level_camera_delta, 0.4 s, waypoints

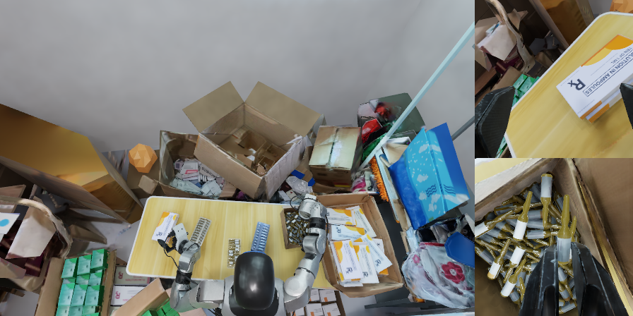R 323 1119 429, 21 97 16, 91 -13 -39, 9. L -321 1105 338, -79 36 50, 62 48 63, 81. Camera 1249, 0 82 57, 100 0 0

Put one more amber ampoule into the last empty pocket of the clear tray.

R491472510502500499493 L500499500500500501501
